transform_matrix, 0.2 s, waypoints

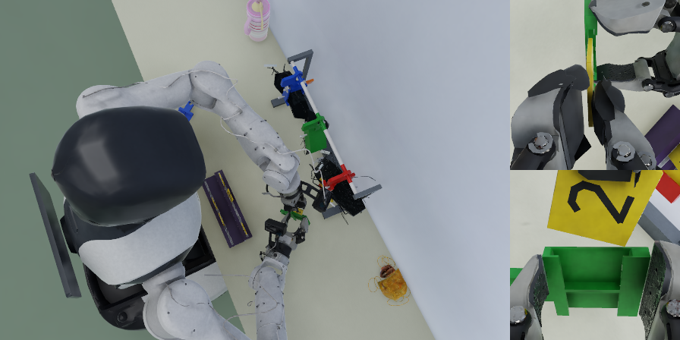R 398 -142 96, 76 63 -14, 62 -66 42, 60. L 398 -115 155, 13 -38 -92, -76 -63 16, 2. Camera 193 -221 1330, 11 23 -97, 92 -40 1
right matrix: -0.171 0.624 0.762 0.398 0.405 -0.661 0.632 -0.142 0.898 0.417 -0.140 0.096; gripper: 0.060
left matrix: 0.639 -0.758 0.129 0.398 -0.673 -0.633 -0.382 -0.115 0.371 0.157 -0.915 0.155; gripper: 0.002

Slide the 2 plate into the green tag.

right matrix: -0.172 0.624 0.762 0.398 0.406 -0.660 0.632 -0.142 0.898 0.418 -0.140 0.096; gripper: 0.019
left matrix: 0.628 -0.766 0.142 0.397 -0.678 -0.627 -0.383 -0.115 0.382 0.145 -0.913 0.153; gripper: 0.000
